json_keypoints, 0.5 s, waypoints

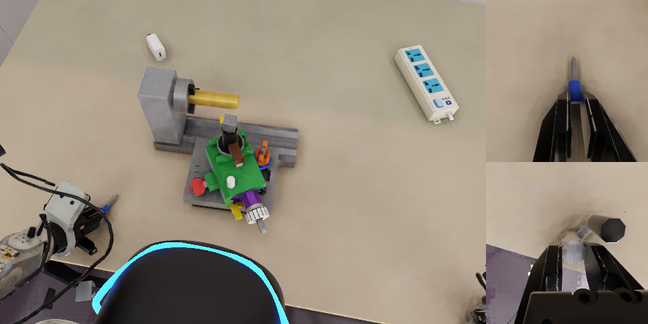R 227 -382 33, 20 11 -97, 40 -91 -2, 20. L 218 286 13, 71 -18 -68, -25 -97 0, 10. Camera 46 -38 710, 44 13 -89, 28 -96 0
{"right": {"points": [203.1, -395.7, 150.3, 218.6, -364.2, 33.9, 234.8, -400.7, 33.0]}, "left": {"points": [133.3, 308.4, 94.5, 214.4, 271.6, 12.7, 222.0, 300.8, 12.7]}}

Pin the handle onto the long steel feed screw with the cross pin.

{"right": {"points": [203.7, -396.8, 180.3, 222.7, -373.7, 63.6, 230.8, -392.1, 63.0]}, "left": {"points": [134.9, 309.0, 125.9, 217.7, 277.0, 44.4, 222.7, 296.4, 44.3]}}
